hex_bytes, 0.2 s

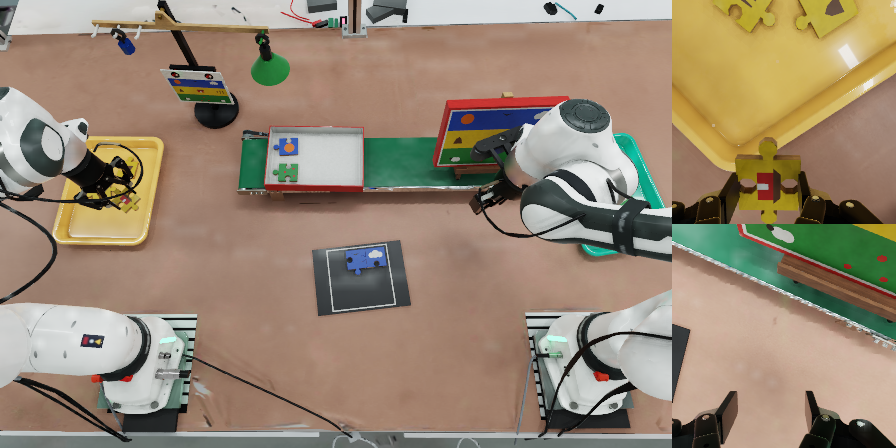R 322 861 338, -8 100 0, 91 8 40, 60. L -562 913 388, 17 98 -13, 61 0 79, 51. Camera 1042, -3 95 32, 100 3 0

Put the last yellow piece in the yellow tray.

84C74E8158068148BE5138AD74781A8167F4836E2E
